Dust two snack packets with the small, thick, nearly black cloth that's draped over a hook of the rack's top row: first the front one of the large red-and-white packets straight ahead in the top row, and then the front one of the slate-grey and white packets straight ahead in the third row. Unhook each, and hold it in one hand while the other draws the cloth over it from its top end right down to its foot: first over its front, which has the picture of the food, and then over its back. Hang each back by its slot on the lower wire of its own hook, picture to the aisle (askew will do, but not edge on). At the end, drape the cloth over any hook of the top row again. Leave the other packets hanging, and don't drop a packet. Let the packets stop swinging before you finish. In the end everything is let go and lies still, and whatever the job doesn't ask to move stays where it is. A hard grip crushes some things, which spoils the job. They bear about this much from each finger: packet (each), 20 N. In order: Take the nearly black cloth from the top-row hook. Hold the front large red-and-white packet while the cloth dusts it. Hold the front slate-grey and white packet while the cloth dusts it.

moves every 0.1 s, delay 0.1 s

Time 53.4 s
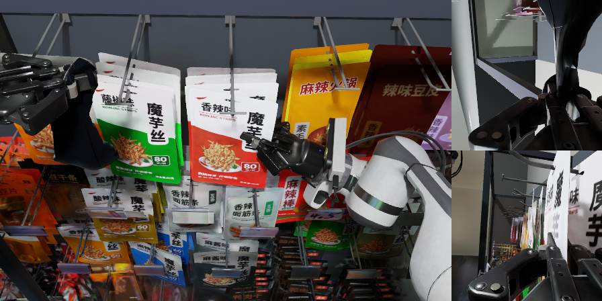C549 R511656398408466518521494598009e583643271 L461585354587511547452500588010e395664239

R500500499500500500520
R500501499500500500510
hold
hold
hold
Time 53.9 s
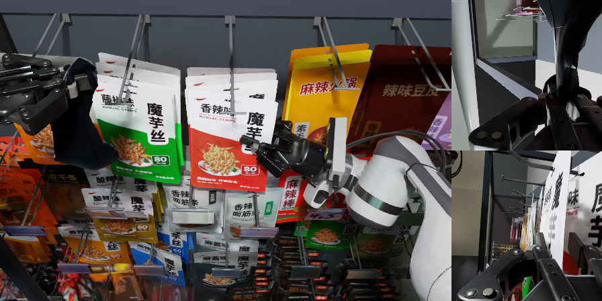C549 R511656398408466518521494598030e583643271 L461585354587511547452500588010e395664239

hold
hold
hold
hold
hold
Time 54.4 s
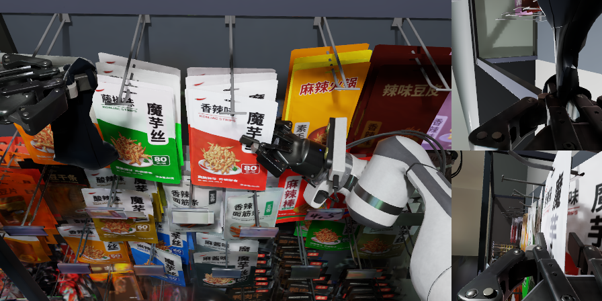C549 R511656398408466518521494598030e583643271 L461585354587511547452500588010e395664239

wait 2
R513501497
R526501495
R538501492
R545499488
R548499484500500500500
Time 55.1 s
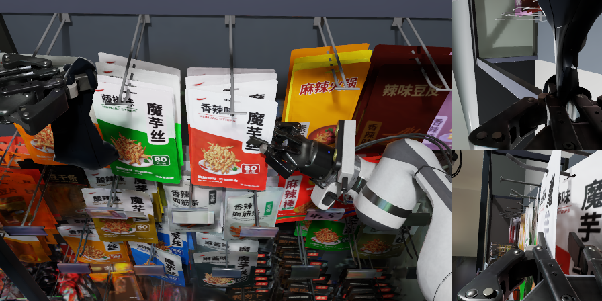C549 R518657398408466519522494597030e584644270 L461585354587511547452500588010e395664239

R547499481501501500500
R543502474504505501500
R540506467506509502500
R533507465508510502500
R531509461509512503500
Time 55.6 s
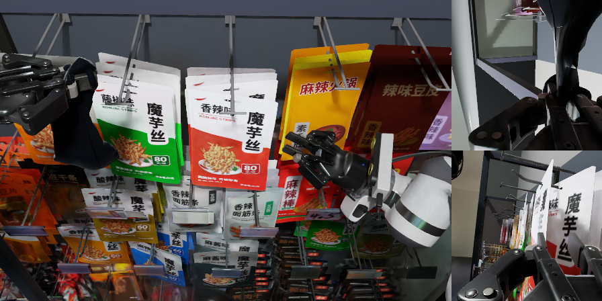C549 R535658392410463524529490595030e587647262 L461585354587511547452500588010e395664239

R530509460511513502500
R526510463510513502500
R523516462512512501500
R519522462514511500500
R514521468512508500500
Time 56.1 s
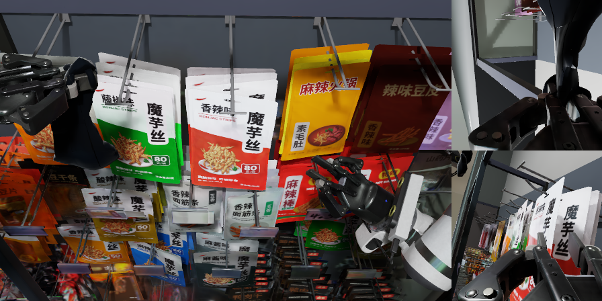C549 R546663380416456531544479587030e589653248 L461585354587511547452500588010e395664239

R507526470514504499500
R500530469516500498500
R497534471516498497500
R495537473517497496500
R494540475518497496500
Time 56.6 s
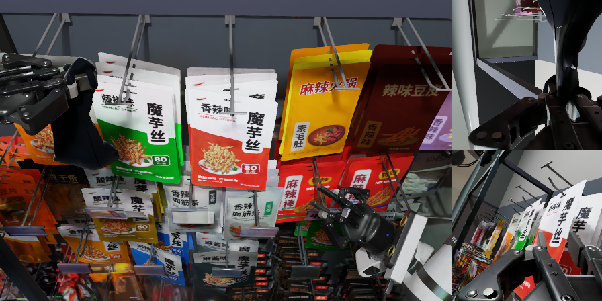C549 R548674370417451527548463580030e592657244 L461585354587511547452500588010e395664239

R494539477517496495500
R494540477517496495500
R495541477517496495500
R497539478517496495500
R496541483513498496500
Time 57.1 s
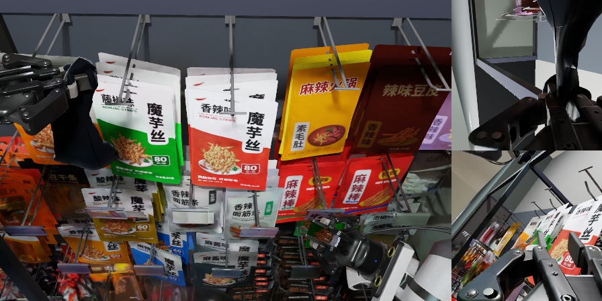C549 R544689360414450513543444571030e600658251 L461585354587511547452500588010e395664239

R495542488510500497500
R495542491507500498500
R493544495503502499500
R490546499499504500500
R488548503497505500500
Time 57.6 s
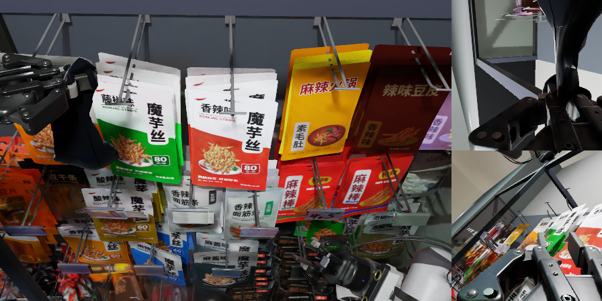C549 R542704356415449509544438565030e608661261 L461585354587511547452500588010e395664239

R490536502498504500500
R490536502498504500500
R490538503497504501500
R490543504497505502500
R493532503498504503500
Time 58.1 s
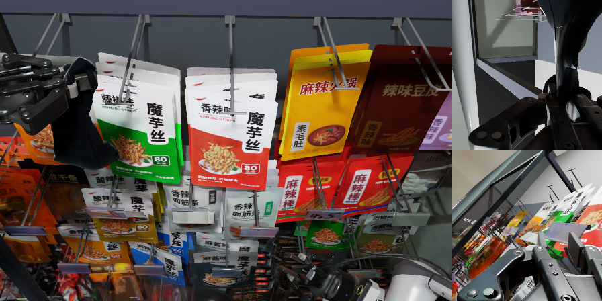C549 R537719357416449517548441565030e615665269 L461585354587511547452500588010e395664239

R492532503498504504500
R492534505498505504500
R490541505498506504500
R493531505499505503500
R493532506499505504500
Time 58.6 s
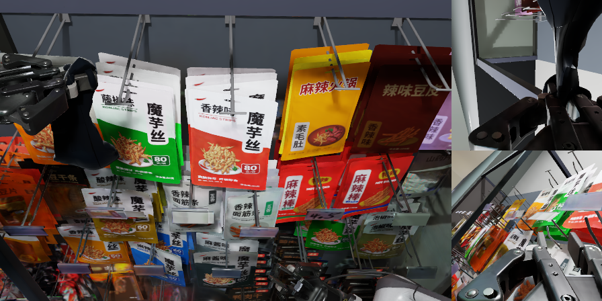C549 R532733358419447524554447565030e623676274 L461585354587511547452500588010e395664239

R493536507499505504500
R492543508498506504500
R495533508499504503500
R494535509499505504500
R494538510499505504500
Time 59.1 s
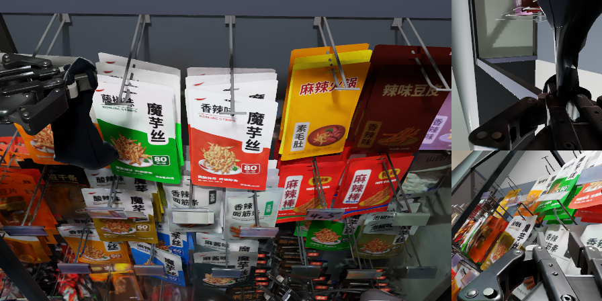C549 R527746358422446532560452564030e631691279 L461585354587511547452500588010e395664239

R493545510498506504500
R495535509499505503500
R494537510499506504500
R493540511499506504500e507563499
R492546511499507504500
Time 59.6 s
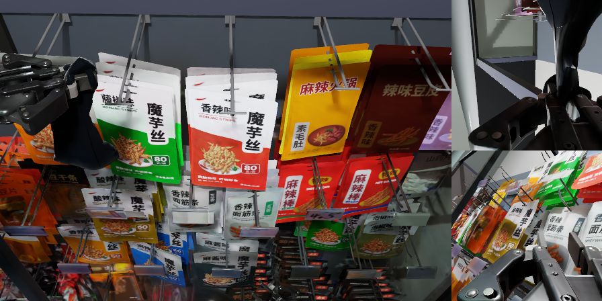C549 R523759359426445539565458563030e635707283 L461585354587511547452500588010e395664239

R495536510500506503500
R496538512499506504500
R496541514498506503500
R496547515497506503500
R502548523494505502500
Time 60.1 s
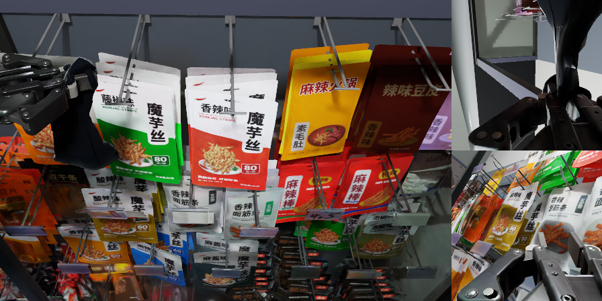C549 R519773361431444546570464561030e636724284 L461585354587511547452500588010e395664239

R508547530491503501500
R514545536488502501500e495522516
R514532531490501501500e497510517
R516531531489500501500
R518533533488500501500
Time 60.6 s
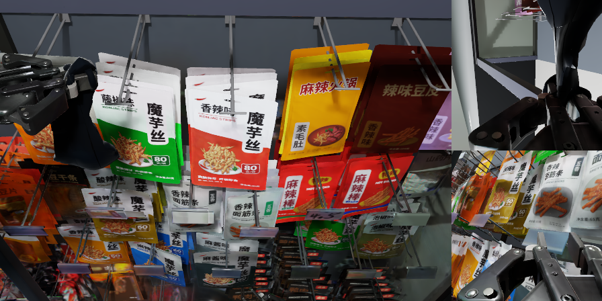C549 R520787368433449554572472563030e634734289 L461585354587511547452500588010e395664239

R521537537486500501500
R519529531489501501500
R518529533489501501500e496503516
R519531536487501501500e496503518
R519535538486500501500
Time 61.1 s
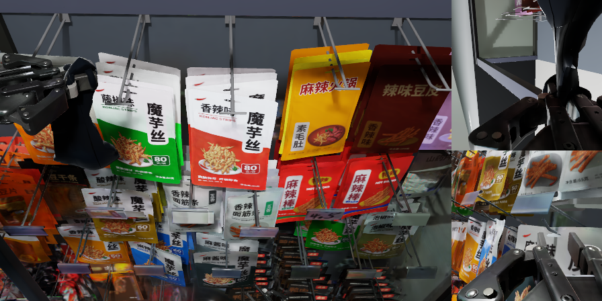C549 R524798375433457561572483567030e633735294 L461585354587511547452500588010e395664239

R517529533489500500500
R516525531491500501500
R516521529492501501500
R516520528492501501500e496501514
R516517526493501501500e496499514
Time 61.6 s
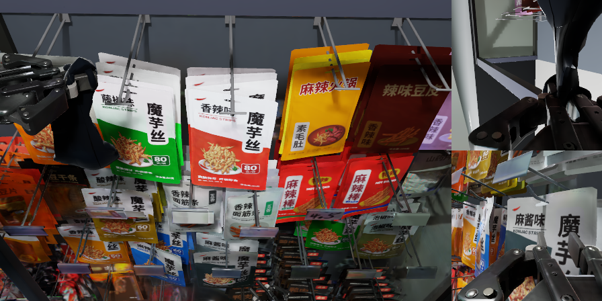C549 R527808383432466565571492570030e632735300 L461585354587511547452500588010e395664239

R514515524494501501500
R513512521495501501500
R514510519496501501500
R515509518496501501500e498496509
R515509518496501500500e498496509
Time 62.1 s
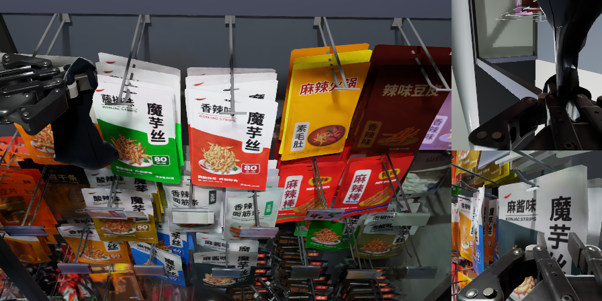C549 R528813387432470567571497570030e631735304 L461585354587511547452500588010e395664239

R514509518496501500500
R513506515497501500500
R513503513
R513501511
R513501511
